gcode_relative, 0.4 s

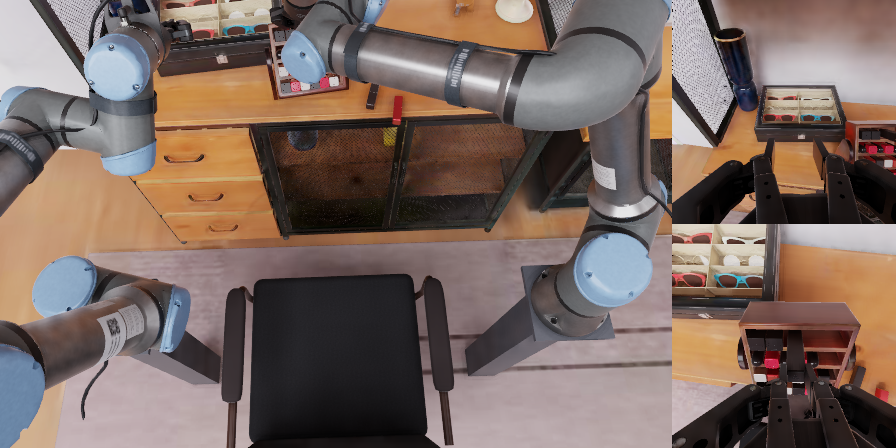R 557 58 224, 35 7 -93, 14 -99 -2, 20. L 425 302 374, 81 10 -58, 12 -99 0, 40. Camera -280 -5 1078, 40 1 -91, -3 -100 -2

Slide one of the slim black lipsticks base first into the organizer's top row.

T1 G91 G1 X9.1 Y3.5 Z-11.8 A-0.1 B0.0 C-0.1 S0.3
T2 G91 G1 X0.0 Y0.0 Z0.0 A0.0 B0.0 C0.0 S39.6
